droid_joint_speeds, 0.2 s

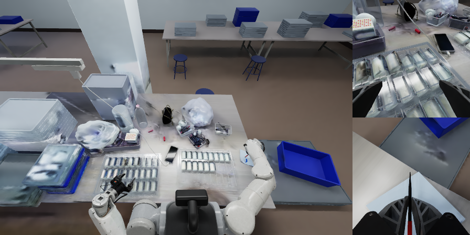R joints -7 -39 -33 -40 159 24 -39, 505 -591 58, 23 -35 -91, -84 -54 -1, 5. L joints 121 -80 -151 -123 1 31 -81, 259 394 174, 76 -32 -56, -37 -93 2, 80. Camera -46 59 1202, 64 0 -76, 1 -100 0

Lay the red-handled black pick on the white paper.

[-0.15, -0.08, 0.00, 0.13, 0.03, -0.02, 0.10, 1.00, 0.00, 0.00, 0.00, 0.00, 0.00, 0.00, 0.00, 0.00]
